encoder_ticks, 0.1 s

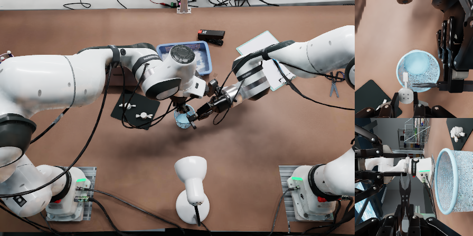R joints 4 38 32 -128 84 108 -71, 247 -15 155, -49 87 0, 0 0 -100, 17. L joints -43 15 -15 -117 4 126 -1, 299 45 167, -4 6 -100, -86 -50 1, 27. Camera -46 29 1028, 32 2 -95, -1 -100 -2
2096,2476,2410,588,3006,3278,1235,17,1555,2215,1882,720,2093,3485,2033,27

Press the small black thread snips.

2096,2476,2410,588,3006,3278,1235,16,1553,2214,1881,721,2096,3480,2025,0
